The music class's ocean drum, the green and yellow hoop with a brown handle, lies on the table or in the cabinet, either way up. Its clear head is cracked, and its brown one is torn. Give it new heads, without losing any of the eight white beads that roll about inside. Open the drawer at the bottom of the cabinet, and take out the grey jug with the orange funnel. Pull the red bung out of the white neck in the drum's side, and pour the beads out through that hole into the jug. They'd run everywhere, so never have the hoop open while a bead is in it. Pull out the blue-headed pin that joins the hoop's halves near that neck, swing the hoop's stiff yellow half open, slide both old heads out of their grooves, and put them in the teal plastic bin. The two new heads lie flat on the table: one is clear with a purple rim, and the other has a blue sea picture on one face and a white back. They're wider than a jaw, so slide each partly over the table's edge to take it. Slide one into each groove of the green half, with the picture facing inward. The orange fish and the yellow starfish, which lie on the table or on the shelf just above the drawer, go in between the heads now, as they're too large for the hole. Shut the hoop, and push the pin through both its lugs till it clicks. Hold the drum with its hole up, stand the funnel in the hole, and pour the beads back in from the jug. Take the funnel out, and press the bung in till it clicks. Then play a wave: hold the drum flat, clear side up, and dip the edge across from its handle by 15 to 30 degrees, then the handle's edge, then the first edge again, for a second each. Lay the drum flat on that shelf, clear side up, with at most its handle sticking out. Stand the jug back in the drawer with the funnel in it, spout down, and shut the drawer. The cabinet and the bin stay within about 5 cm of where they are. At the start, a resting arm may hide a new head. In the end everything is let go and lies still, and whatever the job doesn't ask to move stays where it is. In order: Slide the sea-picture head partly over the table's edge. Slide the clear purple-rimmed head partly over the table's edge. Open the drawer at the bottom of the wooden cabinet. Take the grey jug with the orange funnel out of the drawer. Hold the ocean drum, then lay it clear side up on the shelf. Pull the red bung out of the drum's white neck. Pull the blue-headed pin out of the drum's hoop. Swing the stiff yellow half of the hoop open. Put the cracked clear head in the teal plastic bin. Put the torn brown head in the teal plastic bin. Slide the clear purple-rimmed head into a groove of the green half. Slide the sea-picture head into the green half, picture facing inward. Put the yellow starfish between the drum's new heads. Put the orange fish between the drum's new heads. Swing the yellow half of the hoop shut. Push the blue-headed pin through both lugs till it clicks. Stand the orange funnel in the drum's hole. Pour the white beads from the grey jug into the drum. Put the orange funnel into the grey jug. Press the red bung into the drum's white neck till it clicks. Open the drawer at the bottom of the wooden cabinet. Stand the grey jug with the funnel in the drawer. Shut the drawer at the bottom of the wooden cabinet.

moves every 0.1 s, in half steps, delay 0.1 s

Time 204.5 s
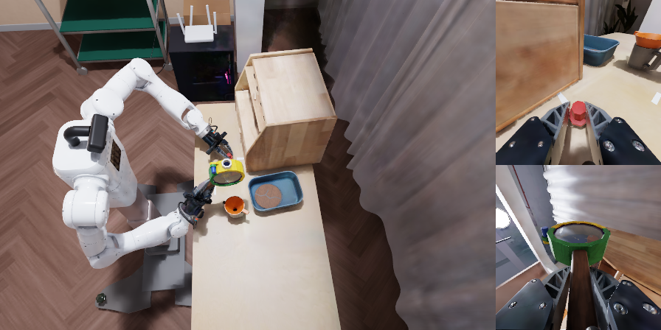C561 R468803395561439551567574509024e364810326 L484850449569552450441500419021e384765509

L498500500500500500480
L498500500500500500480
L500468498
L500436496500502500490
L506406476500510498490
L503398458498516500490
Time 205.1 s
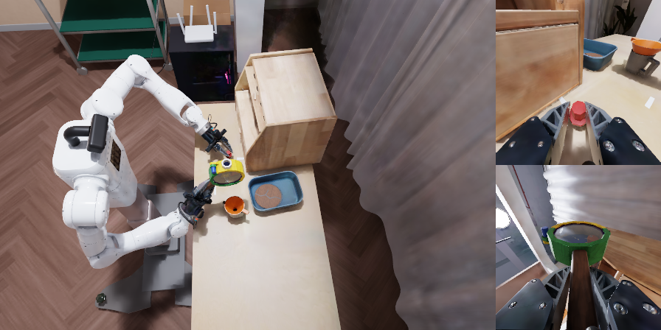C561 R468803395561439551567574509024e364810326 L484842449568553449440500420021e383761510

L503392450498518500490
L503394452498518500490
L503394450498518500490
L503394452500518500490
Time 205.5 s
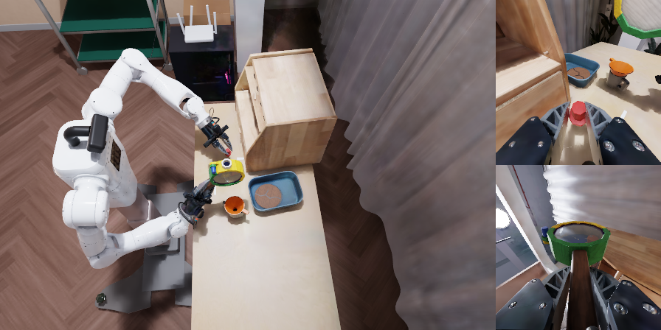C561 R468803395561439551567574509024e364810326 L484820438559554440429498429021e382755512

L503392452500518498490
L503392454498518498490
L503396454498518500490
L503394452498518500490e529506492
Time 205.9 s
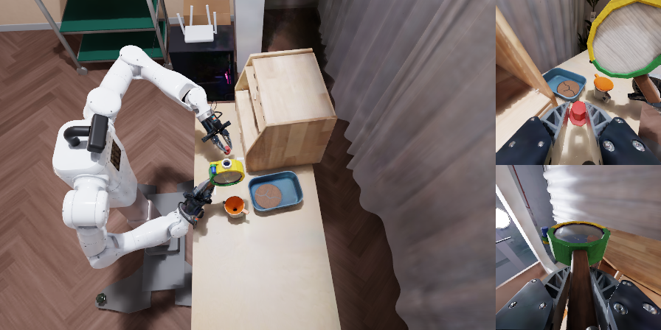C561 R468803395561439551567574509024e364810326 L484799429550555433421497439021e385752511

L503394452498518500490e537510488
L505394454498518498490
L507392456500518498490
L507396456500518500490
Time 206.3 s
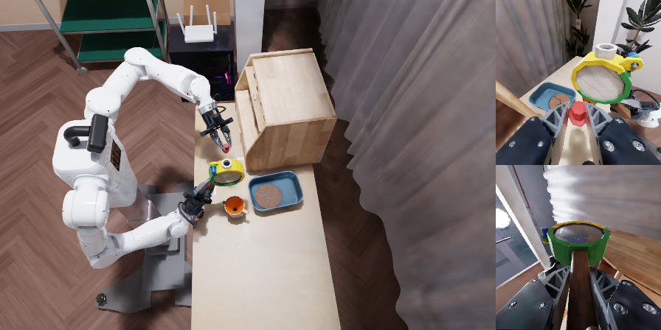C561 R468803395561439551567574509024e364810326 L484778419539555426413496451021e394752509

L507396456498516498490
L507398456498516500490
L505406448500516500490
L508414442498512498490
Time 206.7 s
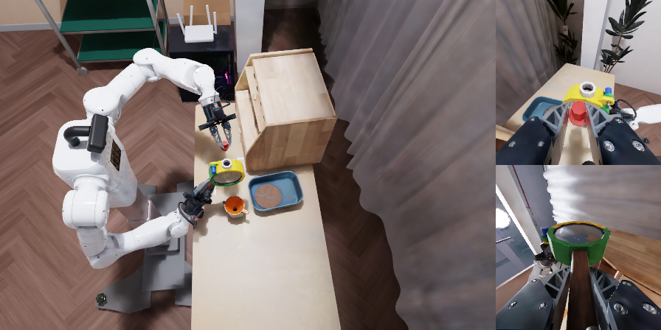C561 R468803395561439551567574509024e364810326 L485758409530555422408496462021e405749503

L505458428496504496490
L501494418494498496490
L493510447e517498487
L493502484e502486500
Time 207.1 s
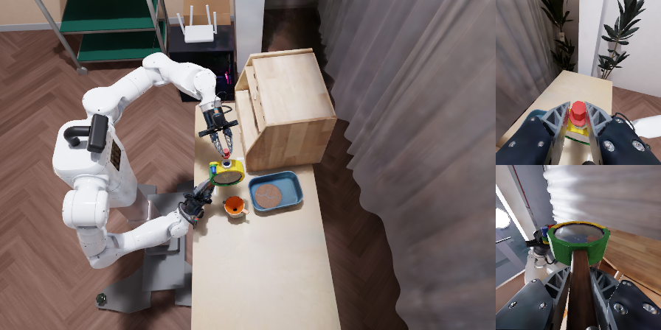C561 R468803395561439551567574509024e364810326 L485753395529552419407496464021e413748498

L504500504
L500502498
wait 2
L504506498
L506510496
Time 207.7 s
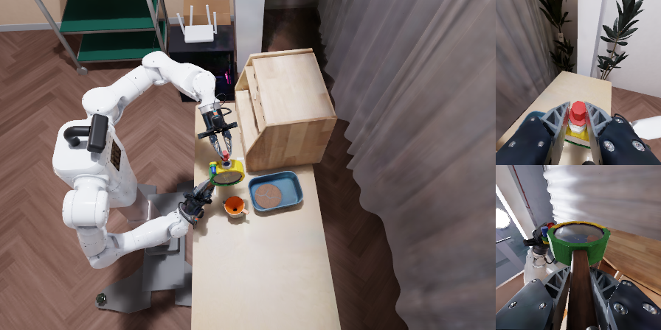C561 R468803395561439551567574509024e364810326 L485753396530552420407497463021e414747498

L506508498
L506510496e498482504
L508510497e498478504
L506512500
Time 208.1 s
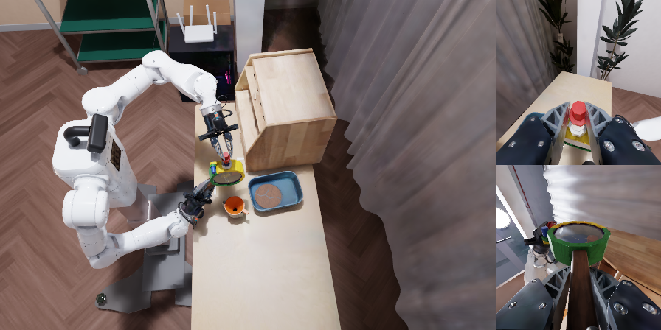C561 R468803395561439551567574509024e364810326 L486755395530552420407497464021e414746498

L504512502
L502512500
L500514500
L500514500e492486507
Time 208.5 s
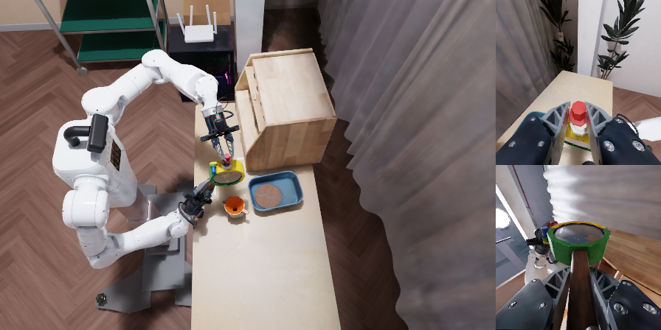C561 R468803395561439551567574509024e364810326 L487757395530552420407496463021e413745498

L500514500e492484507
L498514502
L496514500
L498514500
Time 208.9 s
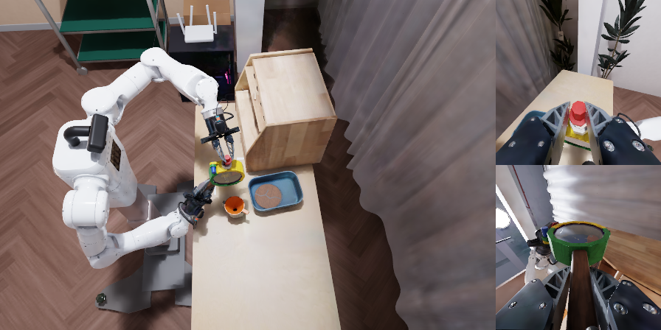C561 R468803395561439551567574509024e364810326 L487759395530552420407497463021e413743499

L500516500
L500516500
L500516500e494494504
L500516500e494492504
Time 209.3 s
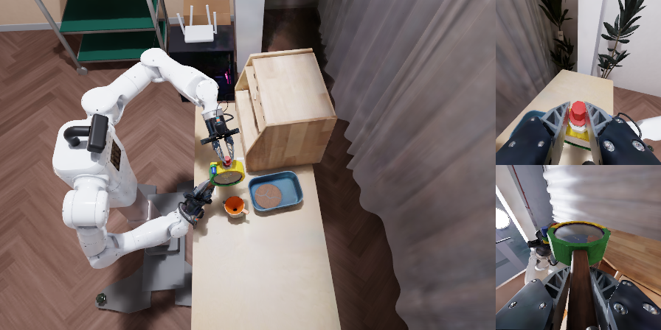C561 R468803395561439551566574508024e364810326 L487761394530551420407497463021e412744499

L498520502
R498496500 L498524502
R498496500 L498522500
L500510500
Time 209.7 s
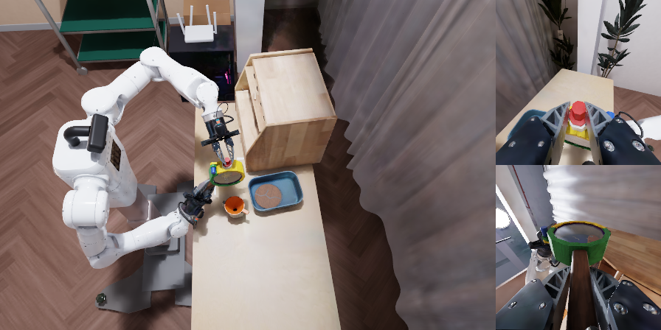C561 R468803395561439551567574509024e364810326 L486763394530551420407497463021e412743500

L500508502
L500508502
L500508502
L500508502
L500506502
L500506502
L500506502
L500506502500500500520
L500506502500500500520
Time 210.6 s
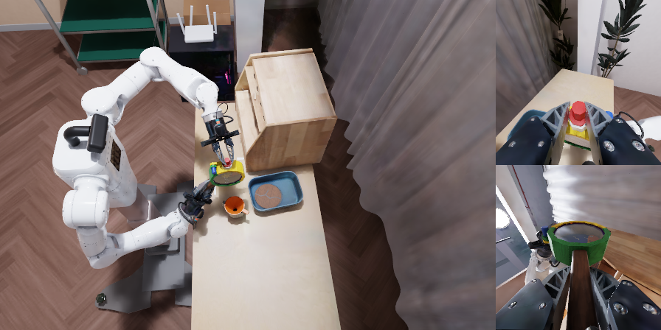C561 R468803395561439551567574509024e363810326 L486764394530551420407497463023e412743500

L500504500500500502516
R502506500
R502506500
R502504500
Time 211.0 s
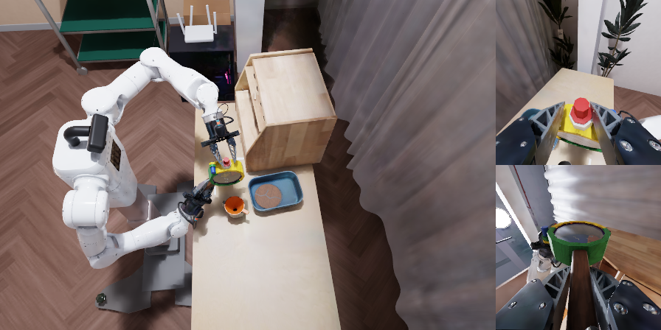C561 R468802395560439551567574509024e363810326 L486765395530552420407496463039e411744500

hold
L488474535
L475452571
R509498491482494495490 L486496587517488487500
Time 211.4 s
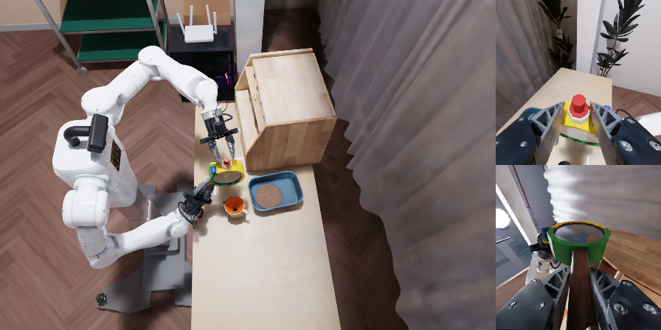C561 R468802395561439551567574509024e364810323 L484761402529552419407495463039e407743503

R515496483463492488490 L499556584535478478500
R520486473455492481490 L493582578541478479500
R518484475455490481490 L495582578541478481500
R520486473455492481490 L495582580541478481500
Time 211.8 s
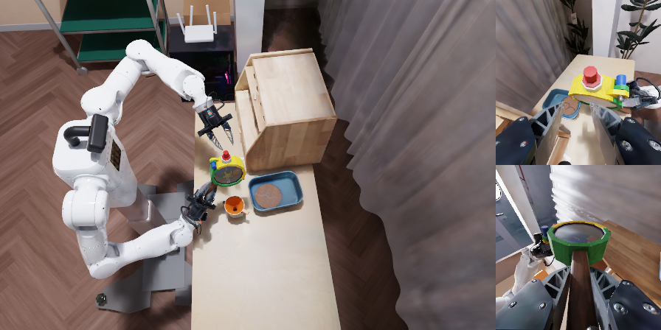C561 R471802392551452571574567493024e369806313 L485774420551564443416522450039e395742509

R520486473455492483490 L495582580541478481500
R520486473455492483490 L493584578539478480500
R522486473455492481490 L493584576537480478500
R522486473455492481490 L493586576536482476500
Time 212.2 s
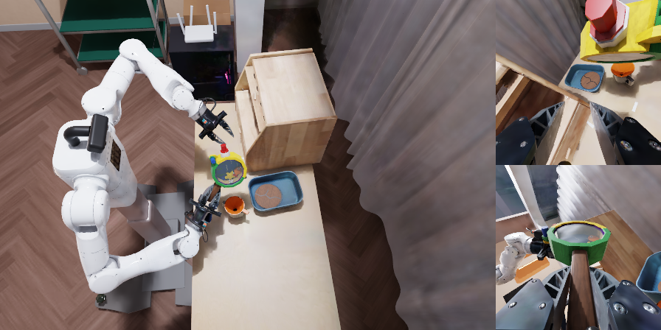C561 R474801387541473587582553477024e376799300 L486790438570566474432551448039e387744512

R522486471457492483490 L493588574534484476500
R522488469457492483490 L494592570530490476500
R524490469455492481490 L494594568526492474500
R524490467455492481490 L493598572524492471500
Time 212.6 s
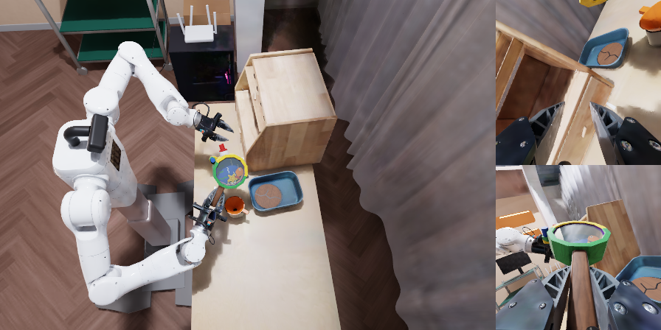C561 R478801382533499594589534469024e383790290 L486806453585553495450575456039e383749512

R524488467455492483490e532460472 L495600574524494471500
R524490467455492483490e532462476 L495602574524496471500
R526486470457492481490 L497600576524494469500
R526490470457492481490 L497600578524494469500
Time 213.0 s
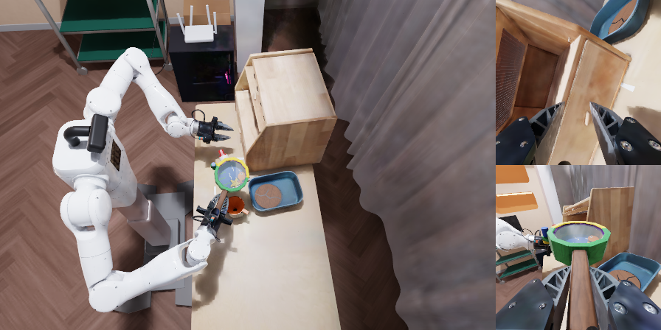C561 R482801375529527592594513467024e389781285 L487825468595530505473591469039e384757511

R524492469457492483490 L499598576526494470500
R515492481475496488490 L499560548517496483500e511552481
R506490494494500496490 L497524516506500496500e494520494
L504494504
